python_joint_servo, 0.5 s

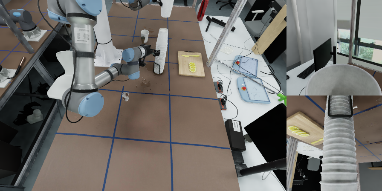R joints 32 -88 112 -9 87 -157, 442 -201 304, 54 75 -38, -81 59 0, 87. L joints -36 -149 -109 -119 -90 -25, 492 -131 591, 54 -76 -35, -82 -58 -1, 82. Camera 409 -1123 1010, -3 57 -82, 100 7 2
right.servo_j([0.562, -1.540, 1.952, -0.164, 1.520, -2.747])
right.gripper.move(0.087)
left.servo_j([-0.628, -2.609, -1.905, -2.086, -1.567, -0.443])
left.gripper.move(0.082)

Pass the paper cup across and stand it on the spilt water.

left.servo_j([-0.349, -2.300, -2.156, -2.091, -1.108, -0.456])
left.gripper.move(0.081)
